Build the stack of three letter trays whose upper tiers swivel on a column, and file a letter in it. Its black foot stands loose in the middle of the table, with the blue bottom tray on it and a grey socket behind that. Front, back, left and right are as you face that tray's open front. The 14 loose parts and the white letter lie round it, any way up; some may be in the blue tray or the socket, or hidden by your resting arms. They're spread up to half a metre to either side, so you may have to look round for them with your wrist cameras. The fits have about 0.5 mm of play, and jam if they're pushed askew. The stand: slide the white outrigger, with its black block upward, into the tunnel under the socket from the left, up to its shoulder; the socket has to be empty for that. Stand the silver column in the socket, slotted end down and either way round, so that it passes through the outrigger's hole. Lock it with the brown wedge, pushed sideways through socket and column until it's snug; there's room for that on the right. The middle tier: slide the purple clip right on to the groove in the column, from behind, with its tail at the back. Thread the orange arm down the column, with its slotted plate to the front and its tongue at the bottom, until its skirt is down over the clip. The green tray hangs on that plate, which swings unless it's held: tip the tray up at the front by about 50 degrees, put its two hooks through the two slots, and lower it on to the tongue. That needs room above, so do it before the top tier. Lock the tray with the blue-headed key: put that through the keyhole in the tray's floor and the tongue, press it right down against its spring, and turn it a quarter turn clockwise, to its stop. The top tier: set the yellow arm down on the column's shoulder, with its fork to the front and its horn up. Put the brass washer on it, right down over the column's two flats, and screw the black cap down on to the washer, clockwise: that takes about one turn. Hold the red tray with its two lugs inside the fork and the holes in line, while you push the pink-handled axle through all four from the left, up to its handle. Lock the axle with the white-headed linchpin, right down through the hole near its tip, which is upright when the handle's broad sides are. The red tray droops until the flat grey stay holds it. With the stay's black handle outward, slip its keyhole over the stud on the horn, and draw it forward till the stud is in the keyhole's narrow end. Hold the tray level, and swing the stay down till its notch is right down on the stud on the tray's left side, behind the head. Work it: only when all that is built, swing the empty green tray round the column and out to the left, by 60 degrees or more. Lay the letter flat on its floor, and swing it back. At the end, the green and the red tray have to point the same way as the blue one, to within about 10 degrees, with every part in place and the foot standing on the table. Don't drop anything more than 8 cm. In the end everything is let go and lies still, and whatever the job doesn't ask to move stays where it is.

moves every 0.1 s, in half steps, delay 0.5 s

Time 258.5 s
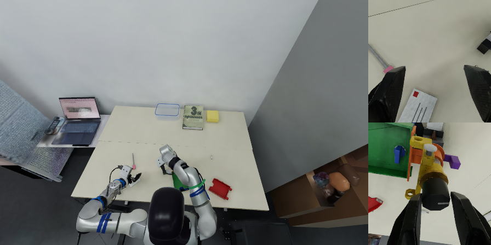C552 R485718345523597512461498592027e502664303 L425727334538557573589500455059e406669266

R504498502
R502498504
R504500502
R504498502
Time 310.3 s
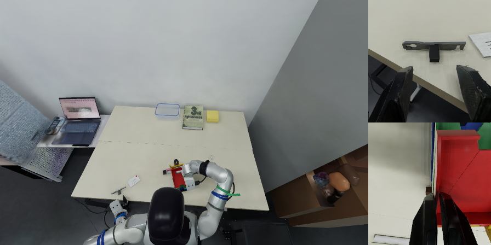C552 R501726327495598521403500474002e538657301 L399749301457538582588500547043e407694245

L486516521
L489510513
L491508511
L493506514
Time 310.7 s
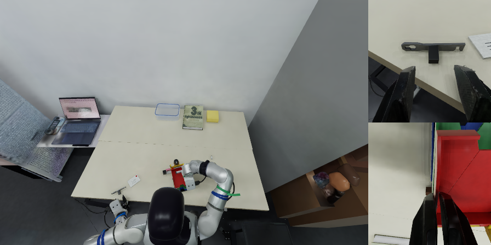C552 R501726327495598521403500474002e538657301 L399749301457537582588499547038e407695245

L491506517
L491506515
L491506515
L493504514
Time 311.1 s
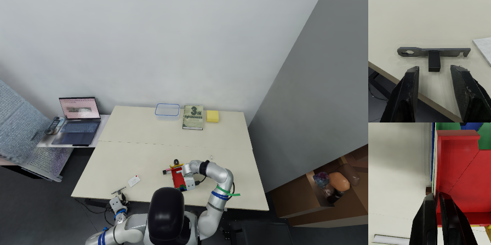C552 R501726327495598521403500474002e538657301 L397751306457537582588499547030e407697247

L493502510
L496498506
L498498506
L498496506
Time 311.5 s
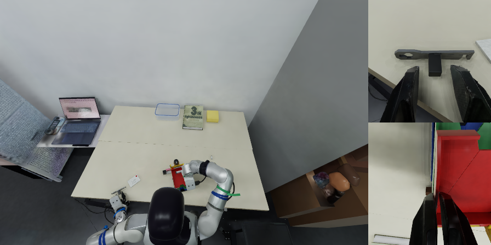C552 R501726327495598521403500474002e538657301 L396752308457537582588499547030e407698247

L500496506
L498498504
hold
hold
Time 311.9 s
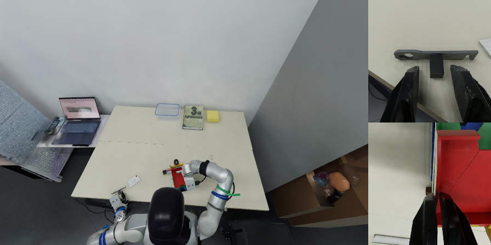C552 R501726327495598521403500474002e538657301 L395753308457538582588499547030e407699248

hold
hold
L500500500500500500470
L500500500500500500470
L500500500500500500483
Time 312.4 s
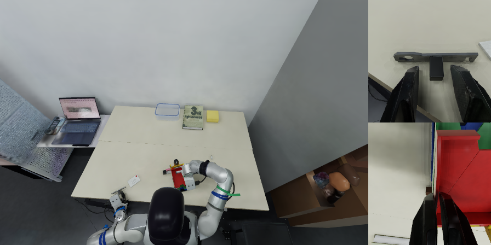C552 R501726327495598521403500474002e538657301 L395753309457537582588499547030e407699248

L500500500500500500487
L500500500500500500487
L500500500500500500487
hold
hold
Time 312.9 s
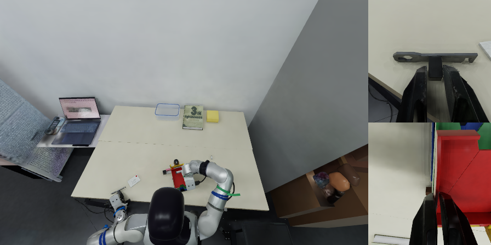C552 R501726327495598521403500474002e538657301 L395753309457537582588499547013e407699248

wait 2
L501478508502502494490
L501454516505504488490
L528448530507520486490
L553454540511530487490
L548474530509526491490
L552478526504528496490
L564480527504536498490
L557484520504530500490
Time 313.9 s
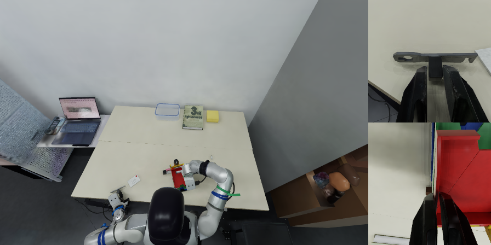C552 R501726327495598521403500474002e538657301 L395749310460538583589496545013e406695249

L563486521504534500490
L570484523504538502490
L559488520502532502490
L563488521502532500490
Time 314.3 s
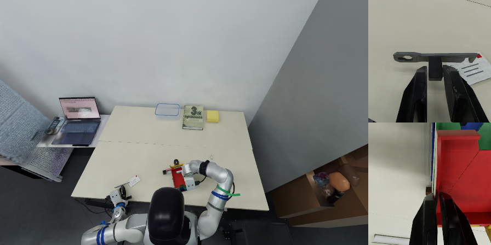C552 R501726327495598521403500474002e538657301 L403744315475537590595490530013e405691251

L570486523502538500490
L559486518502532500490
L561486517502534502490
L571484521504538502490
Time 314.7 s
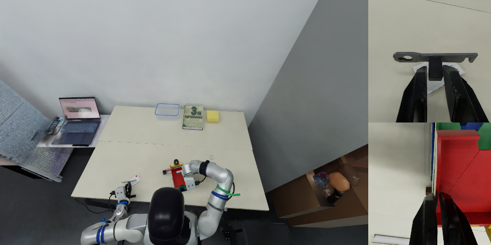C552 R501726327495598521403500474002e538657301 L413742320493535594599490511013e404690253

L559486518504532502490
L561488517502532502490
L569486519502536502490
L559486516502530500490
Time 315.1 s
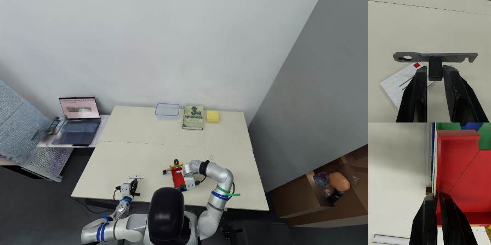C552 R501726327495598521403500474002e538657301 L422740323510534594599490492013e404689256

L559488515502532502490
L569484519502538500490
L557484518504532500490
L555486512500532502490e503512514
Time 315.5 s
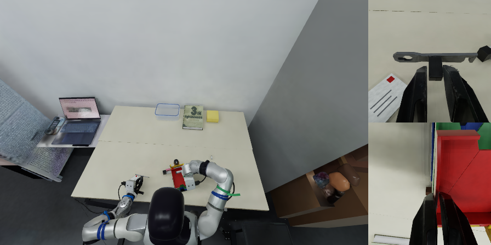C552 R501726327495598521403500474002e538657301 L433737327528532591596491474013e404690258

L559482513500536506490
L565466515501544512490
L560462509499546516490
L544462495495542520490
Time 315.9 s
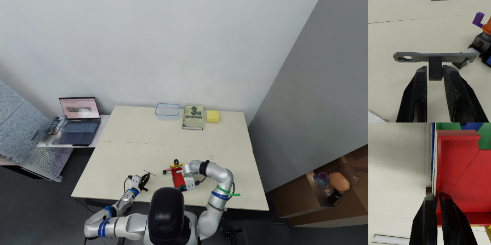C552 R501726327495598521403500474002e538657301 L442735331543531585590492457013e404690262

L537460491492540521490
L531456486492538523490
L531456486492538523490
L529456486490538525490
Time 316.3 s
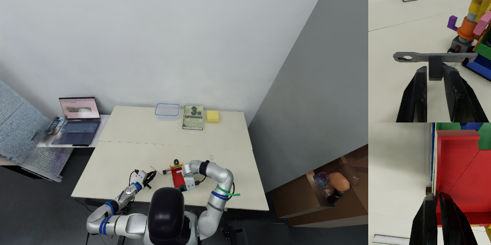C552 R501726327495598521403500474002e538657301 L453732333561534571577495436013e404691266

L529458486490536525490
L529464488490536527490
L533472488490536527490
L527486494492524521490
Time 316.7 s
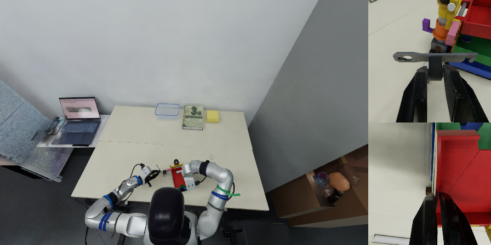C552 R501726327495598521403500474002e538657301 L459726331571546553559501419013e404684271

L512504501493512516490
L508506505497504510490
L511500511501504508490
L513496511503504508490
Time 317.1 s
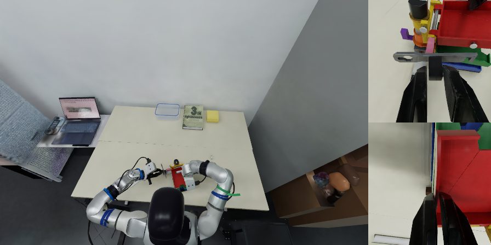C552 R501726327495598521403500474002e538657301 L466718329574559532538503407013e406682276

L513494511504504506490
L507494511
L503492510
L501488510
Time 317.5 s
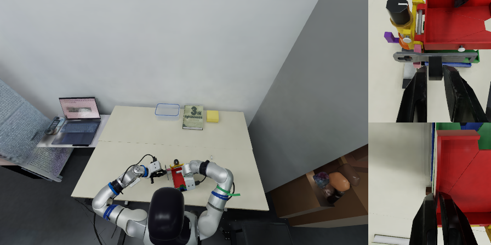C552 R501726327495598521403500474002e538657301 L469719328571567521528500404013e408684283

L501486508
L503486508
L501488508
L502490506
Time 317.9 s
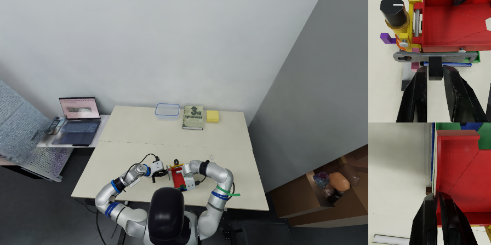C552 R501726327495598521403500474002e538657301 L471720328569569519526500404013e409685286

L502494504
hold
hold
hold
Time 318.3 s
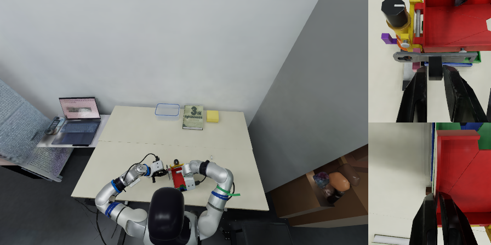C552 R501726327495598521403500474002e538657301 L471719328569569520526501404013e409685286

hold
L506500500
L512500503
L510502501
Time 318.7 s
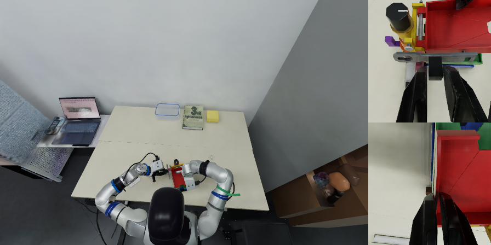C552 R501726327495598521403500474002e538657301 L471718329569569521526503404013e409685286

L504504500
L498504498
L500504498
hold
L498504498
hold
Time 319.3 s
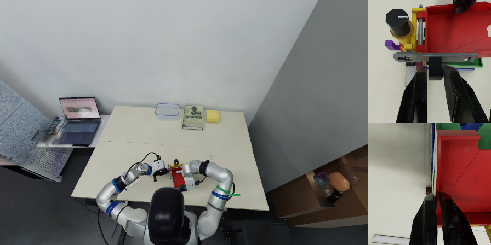C552 R501726327495598521403500474002e538657301 L473718329570569521526503403013e410685287

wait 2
L504500500
L508500503500500498490
L508502503
L506504502
L504504502
L504504500
L504504500502500494490
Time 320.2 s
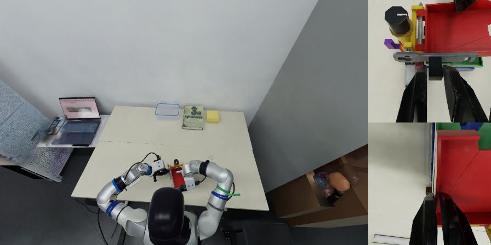C552 R501726327495598521403500474002e538657301 L473719329569569521526503403013e410685287

L504504500505500488490
L504504500508500479490
L500502502508500473490
L502498502510502469490
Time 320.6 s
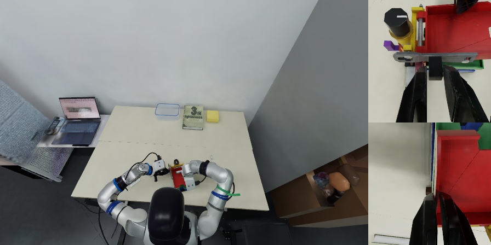C552 R501726327495598521403500474002e538657301 L474719330570568521526502403013e410686288

L502496504510502469490
L500496504509500481490
L500496504507500490490
L500496502
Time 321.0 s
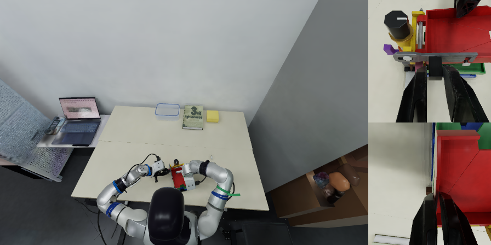C552 R501726327495598521403500474002e538657301 L475720330576561523527502404013e409688285

L500496502
hold
hold
hold
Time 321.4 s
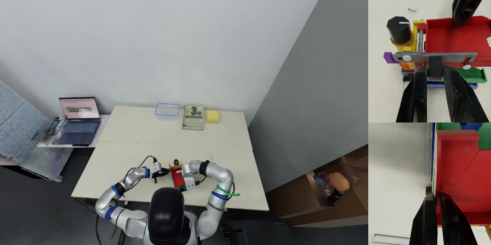C552 R501726327495598521403500474002e538657301 L475721330584548525527502404013e408692281

hold
hold
L502500494
L503500488500502502490
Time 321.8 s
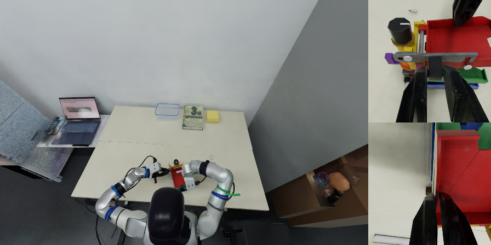C552 R501726327495598521403500474002e538657301 L475720330585547525527503404014e408692281

L505498486
L505498484
L503500488
L503500492
L502500494
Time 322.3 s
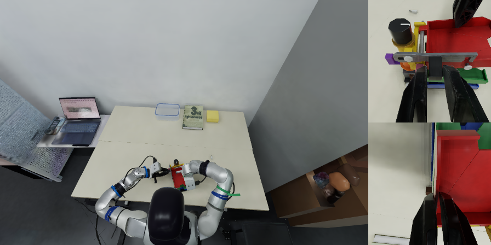C552 R501726327495598521403500474002e538657301 L475720330585547525527503404014e408692281

L502500494
L502500496
hold
hold
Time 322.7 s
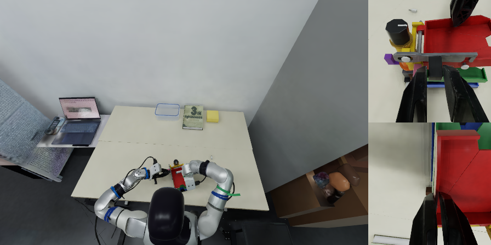C552 R501726327494598520403500474002e538657301 L475720329584548526527505404014e407691280

hold
hold
hold
hold
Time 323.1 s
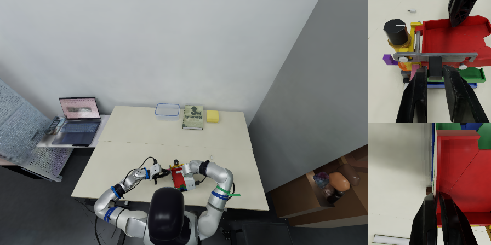C552 R501726327495598521403500474002e538657301 L475720328584548526527505404014e407691280

L500502498500504502490
L500502494500506502490
L500506496510506505490
L500510498521504508490
L502508500520502505490
L502504498512502503490
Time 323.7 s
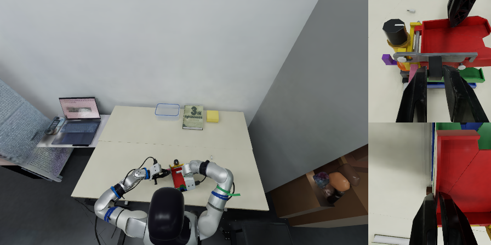C552 R501726327495598521403500474002e538657301 L475720328584548525526504404014e407691280

hold
hold
hold
L500502496
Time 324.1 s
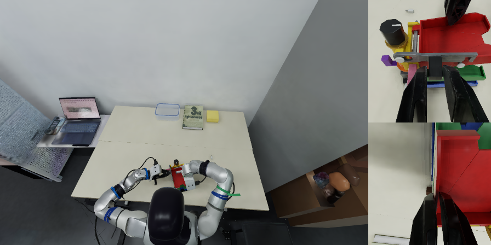C552 R501726327495598521403500474002e538657301 L475721328584548526524509403014e407691280

hold
hold
hold
hold
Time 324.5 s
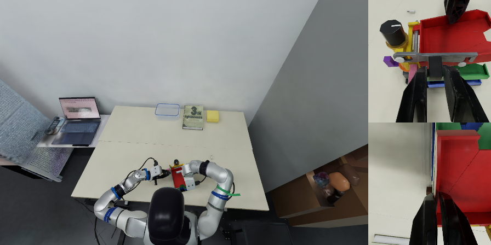C552 R501726327495598521403500474002e538657301 L475721328584548527524512404014e407691279

L500502500502494500490
L502502502506490500490
L502504502514492503490
L500506502520496505490
